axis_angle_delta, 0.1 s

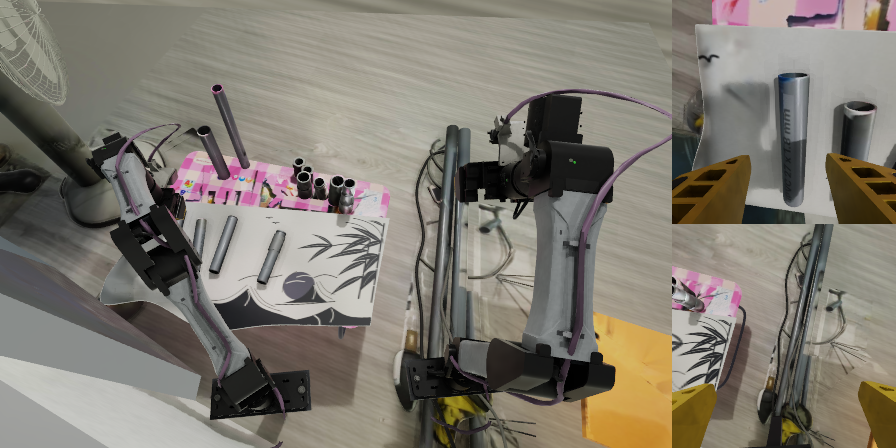R 277 -264 321, 50 -3 -87, -5 -100 1, 94. L 424 436 76, 3 2 -100, -11 -99 -2, 51. Camera -92 39 904, 48 -2 -88, -9 -100 -2

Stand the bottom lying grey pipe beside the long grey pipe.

right position: 0.0 0.0 0.0
left position: -1.6 -0.4 0.0; rotation: -0.35 0.94 0.00 3.9; gripper: 5.1
